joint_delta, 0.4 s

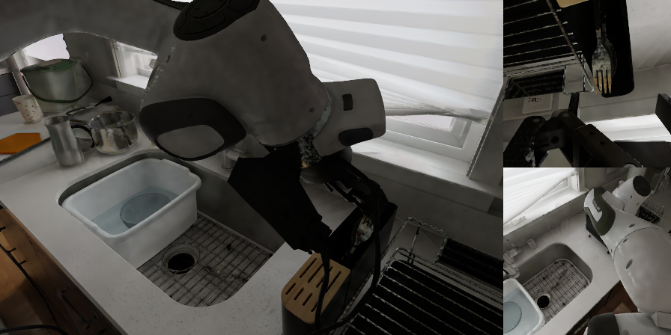R joints -31 -4 -11 -118 30 148 -45, 523 -420 272, 59 -18 -79, 31 95 1, 71. Camera 141 -556 563, 64 56 -52, 65 -76 -2

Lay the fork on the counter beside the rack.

R505590509544545545470475
